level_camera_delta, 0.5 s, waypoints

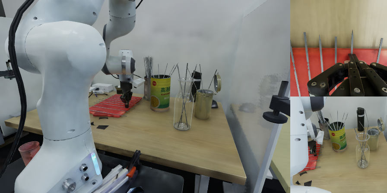R -117 360 913, 0 100 0, -34 0 -94, 3. Camera 386, 0 31 95, 100 0 0

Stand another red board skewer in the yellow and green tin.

R500454499499501500497
